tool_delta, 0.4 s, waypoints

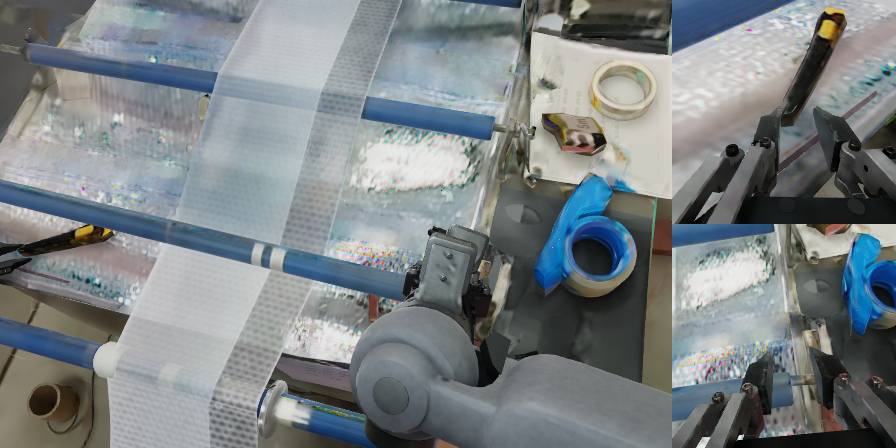R 56 694 253, 19 80 57, 95 1 -32, 35. L -625 811 354, 64 61 46, 58 0 -81, 28. Camera 822, -12 90 42, 99 13 0

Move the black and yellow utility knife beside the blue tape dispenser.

R440456474502498498501 L500500500500500500499
